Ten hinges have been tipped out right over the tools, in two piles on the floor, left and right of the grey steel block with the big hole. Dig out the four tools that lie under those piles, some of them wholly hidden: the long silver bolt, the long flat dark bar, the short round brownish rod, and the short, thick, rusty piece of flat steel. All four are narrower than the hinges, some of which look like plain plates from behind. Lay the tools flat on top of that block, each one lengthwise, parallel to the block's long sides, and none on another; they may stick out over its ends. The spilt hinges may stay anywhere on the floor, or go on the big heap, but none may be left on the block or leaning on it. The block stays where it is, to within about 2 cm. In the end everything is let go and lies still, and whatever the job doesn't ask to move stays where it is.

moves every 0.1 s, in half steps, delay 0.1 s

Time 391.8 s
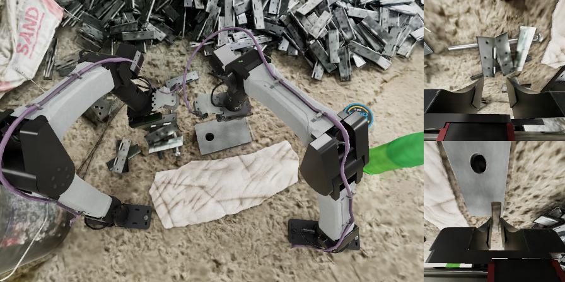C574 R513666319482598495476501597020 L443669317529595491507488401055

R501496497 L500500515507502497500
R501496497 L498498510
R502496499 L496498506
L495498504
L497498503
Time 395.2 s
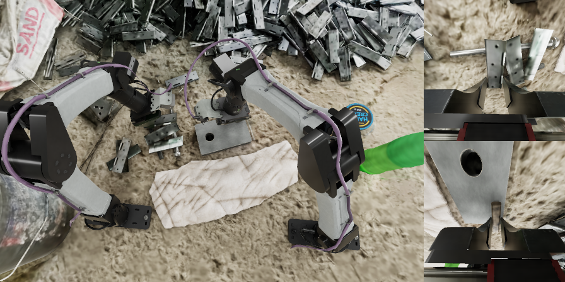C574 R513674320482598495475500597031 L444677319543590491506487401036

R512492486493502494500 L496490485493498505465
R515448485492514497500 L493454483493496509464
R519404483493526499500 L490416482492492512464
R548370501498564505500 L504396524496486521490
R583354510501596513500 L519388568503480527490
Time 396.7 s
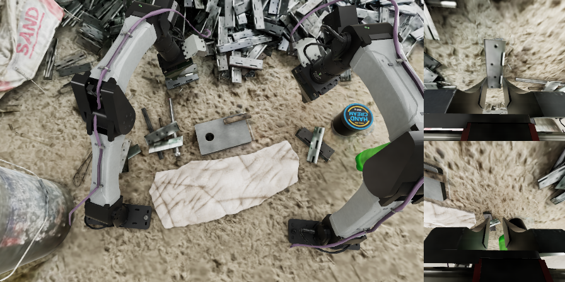C574 R568654328487597519583501555031 L462673362521597508526502403036

R493474509511496504500 L495514509508492508520
R492474508511496504500 L493500499504494509520
R492476508511496504500 L497446499505494502519
R492476508511496504500 L499408494502492499500
R492476508511496504500 L500370485513490490495
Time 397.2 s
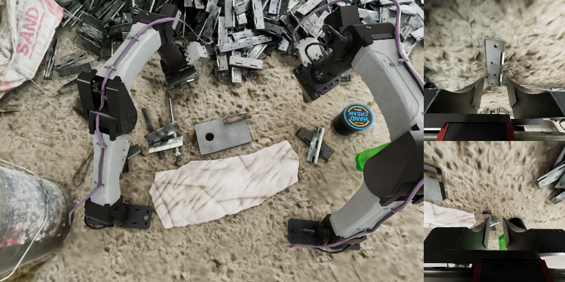C574 R568654328487597519583501555031 L462675361521598507526501404056

R494478507509496505500 L499358468518486481494
R495482504506498504500 L488396427509486481500
R497492503 L492408431515484478500
R499498503 L496430430518484475500
L495450428517482473500
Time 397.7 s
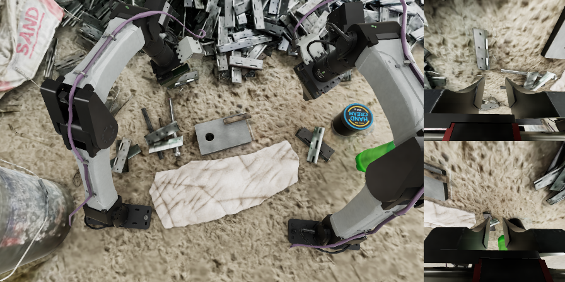C574 R567651329484596522582500557031 L461660348528596508530499405051

L491462414514482472500
L491462408516480471500
L490464402518480471500
L493468398520480470500
L500496415518484475500
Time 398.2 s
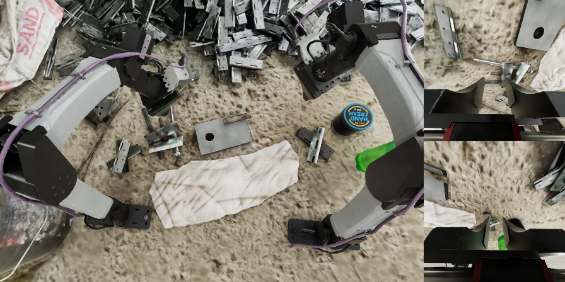C574 R567651329484596522582500557031 L457659319540591510538494408051

L507522431515488480500
L507542471508492488500
L504548498505494496500
L510520522509496496500
L508508523509496496500
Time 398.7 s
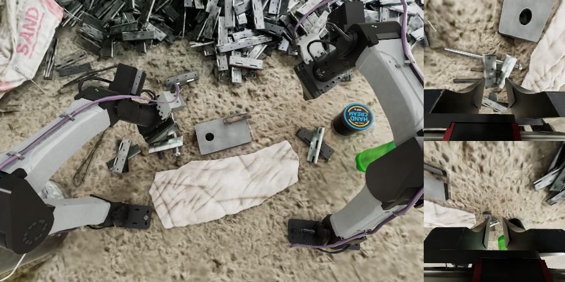C574 R567651329484596522582500557031 L455668308544589511541492409051

L507498517507496497500
L506496513506496498500
L504496509506496498500
L504496509504496498500
L503496507
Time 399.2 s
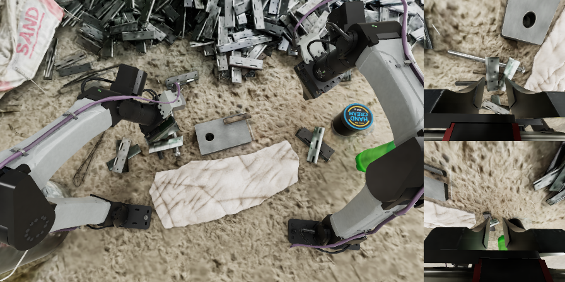C574 R567651329484596523582500557031 L456668310544589514541494409051

L502496504
L501498502
hold
hold
hold
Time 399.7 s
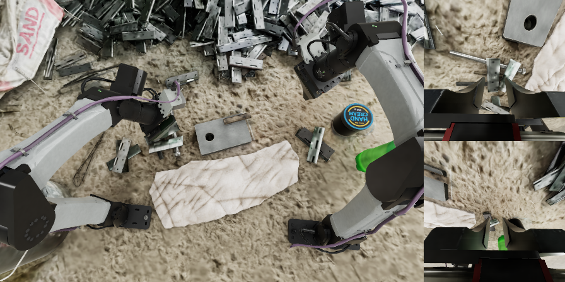C574 R567651329484596523582500557031 L456668311545588515542494410051

hold
L500498511502500506500
L504498524504500514500
L507518532505500511500
L510538537506500508500
L502546521504500505500
L500546504501500502500
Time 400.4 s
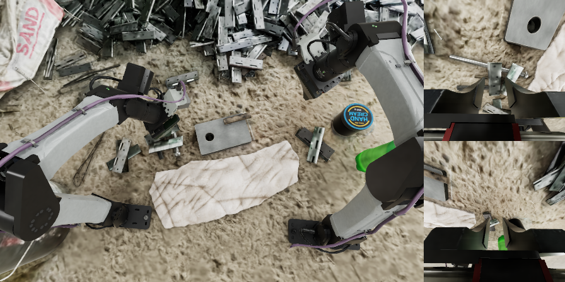C574 R567651329484596523582500557031 L458671313543589514541495409051

L497532497
L499520503
L501510506
L501508506
L499510503
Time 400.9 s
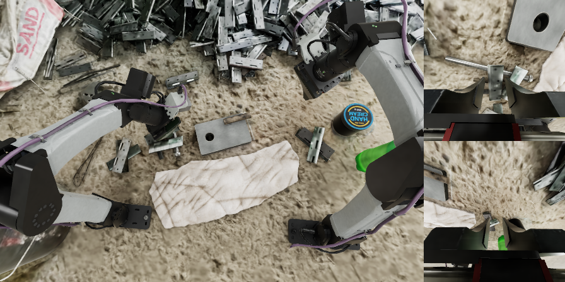C574 R567651329484596523582500557031 L458675313543589515541495409051

L498510501
L498508501
L498504501
hold
hold
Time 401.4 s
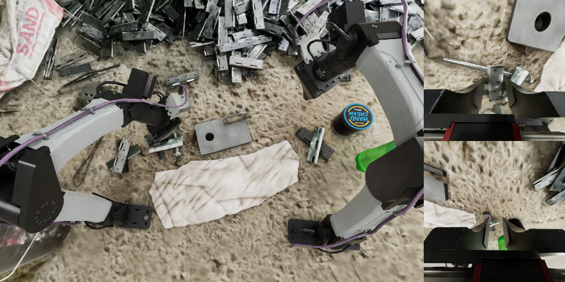C574 R567651329484596523582500557031 L458676313543589514541495409051

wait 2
L498502501501500502460
L498504501501502502460
L495498493496502502465
L492494486493500503465
L489460481492500506465
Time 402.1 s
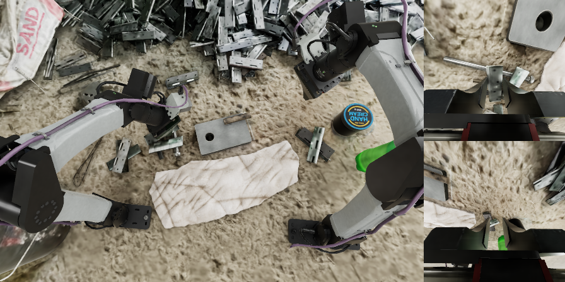C574 R567651329484596523582500557031 L458676313542589514541495409036

L487424475492500506490
L455390467496496511490
L426366460502494514490
L387392440502490519490
L358434424498488525490
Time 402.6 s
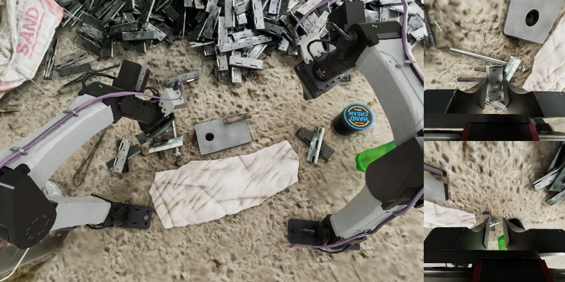C574 R567651329484596523582500557031 L453664310538591514544496410036

L346486416494486527490
L346520412491486525490
L384546439495490519490
L420556471501494513490
L462554488503500507490
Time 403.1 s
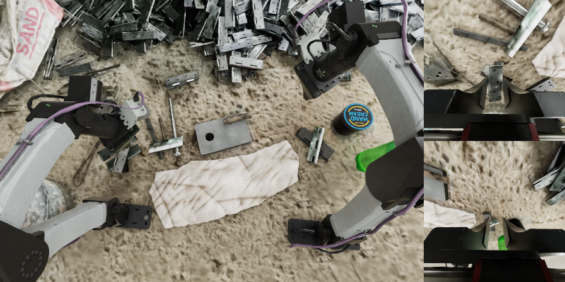C574 R567651329484596523582500557031 L426665298523596516557500418036

L481546502503502503490
L487526501503502501521
L491516493498502501521
L501464487500506496519
L509420481500508489500
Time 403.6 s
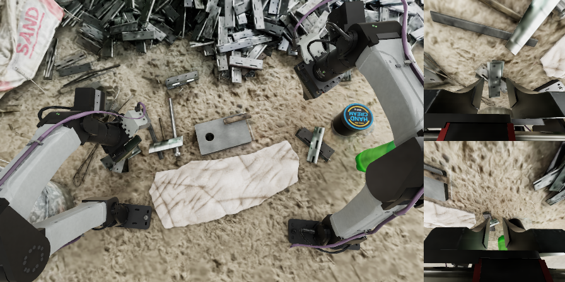C574 R567651329484596523582500557031 L424672295522597514557499418056

L560390494512526477494
L612376502523542466494
L661426496519558459500
L686472492513564455500
L655516496506550463500
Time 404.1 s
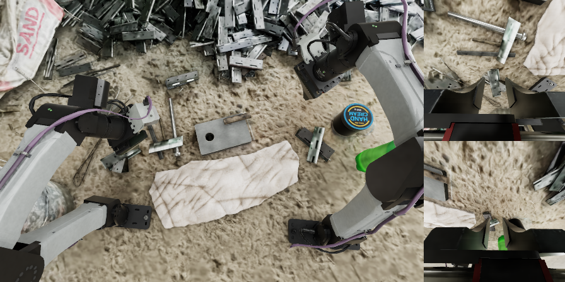C574 R567651329484596523582500557031 L444658297539591516532503405051

L624540505504534470500
L570548507501516482500
L535542506501506491500
L517518508503502492500
L511506506501502493500
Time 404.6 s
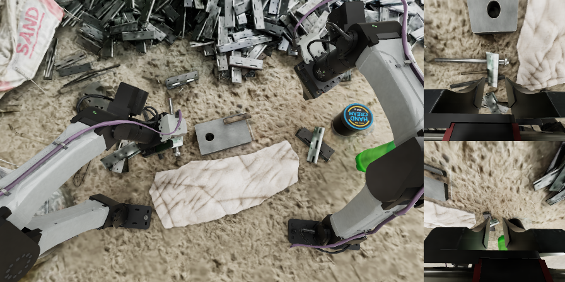C574 R567651329484596523582500557031 L457667297547588509518501402051

L510498502501502493500
L508496499499502494500
L507496497499502494500
L507496497499502494500
L507496497499502494500
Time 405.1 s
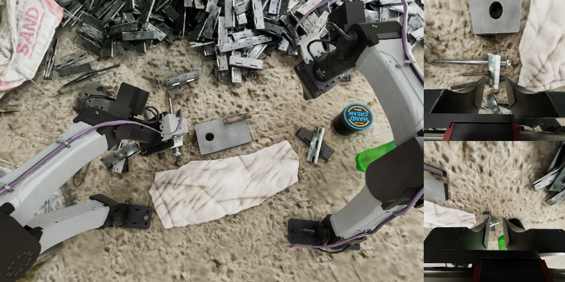C574 R567651329484596523582500557031 L457667298548587510518501402051

L507496495
L505496496
L501496497
hold
hold
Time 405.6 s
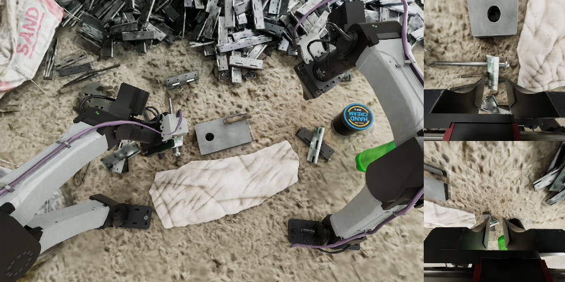C574 R567651329484596523582500557031 L458667297550586509517500402051

hold
hold
L506520515498504494506
L515542529494508487506
L511556519492506491500
L503558503492502497500
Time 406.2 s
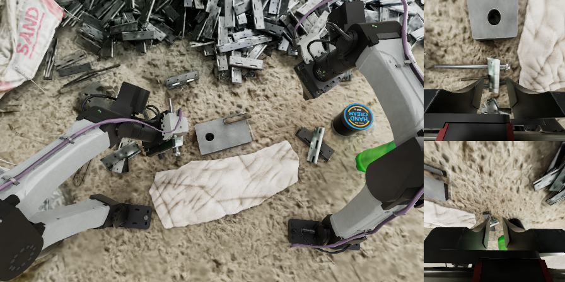C574 R567651329484596523582500557031 L459672299553585505516496401056

L503534497
L503518503
L503508507
L502508504
L501510502
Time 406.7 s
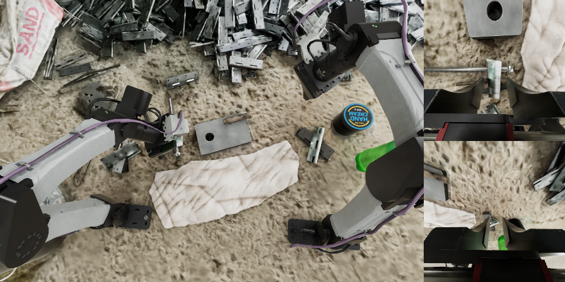C574 R567651329484596523582500557031 L459675299554584505516496401056

L500510500
L500510500
L499506498
hold
hold
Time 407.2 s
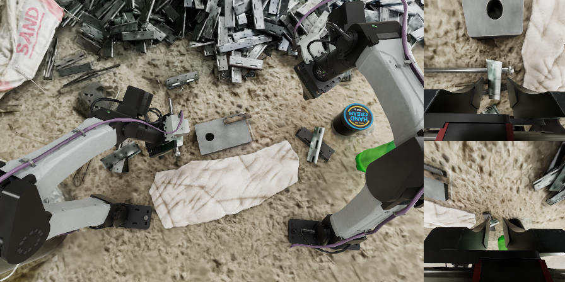C574 R567651329484596523582500557031 L459676299553585504516495401056

hold
L500502500500502500460
L500506500500502500460
L497500493496500502460
L494494485493500503468
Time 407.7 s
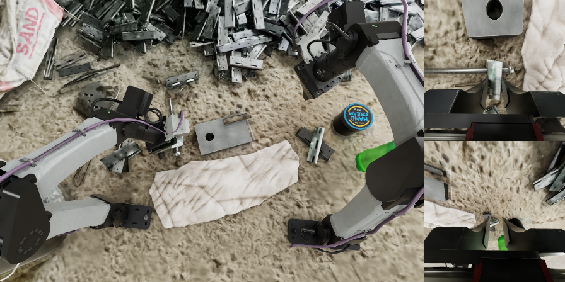C574 R567651329484596523582500557031 L459676299553584504515495401033

L486464482491492508468
L481432482492486512468
L446398482494462522490
L413372490502438530490
L370402482498418536490
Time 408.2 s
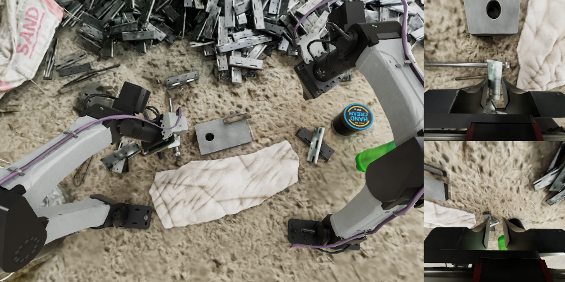C574 R567651329484596523582500557031 L456665298549587508525495403033

L338448472490404542490
L321492468482402540490
L326512470481408537490
L361534481489430529490
L397550492494452522490
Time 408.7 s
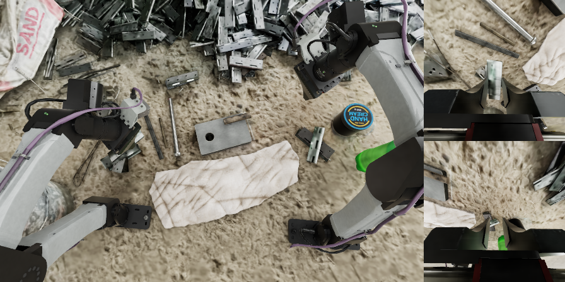C574 R567651329484596523582500557031 L426662297523594523574499433033

L441550495498474516490
L467544503502484510490
L477526503502488510520
L479514496498488510520
L484464494496476511518
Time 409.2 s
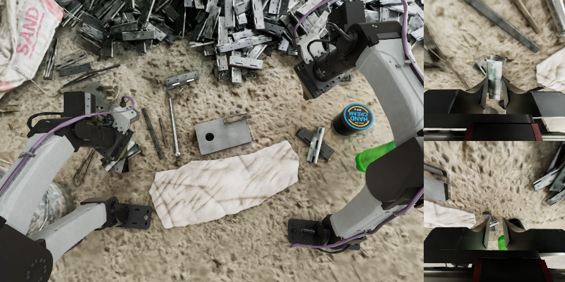C574 R567651329484596523582500557031 L422671294519596521579498439051

L488424488494466511500
L514410513493442514478
L540412533495424518478
L570448535491408515487
L576478535487396514500
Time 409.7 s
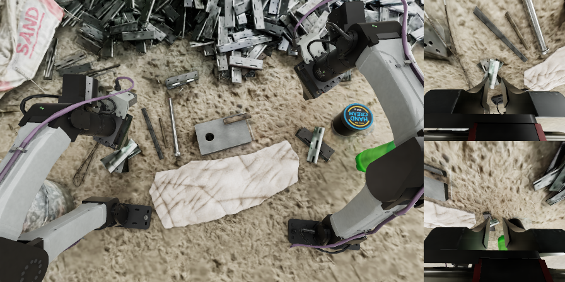C574 R567651329484596523582500557031 L430658301512596524592499460030

L584502544490386511500
L594510562495380509500
L578534564502398506500
L559554562509418505500
L522554541507448506500
